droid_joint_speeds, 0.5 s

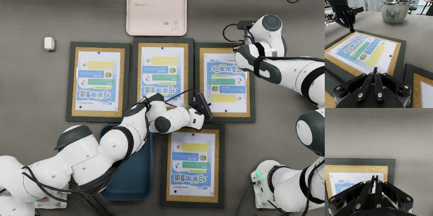R joints 11 30 0 -115 -1 145 13, 590 -397 45, -1 -1 -100, 1 -100 1, 9. L joints -68 58 5 -93 11 197 -13, 337 -230 27, 30 -65 -70, -91 -42 0, 0. Camera 209 -1 1267, 9 0 -100, 0 -100 0

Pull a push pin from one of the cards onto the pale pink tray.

[0.11, 0.10, 0.05, 0.19, 0.01, 0.03, 0.13, 1.00, 0.00, 0.00, 0.00, 0.00, 0.00, 0.00, 0.00, 1.00]
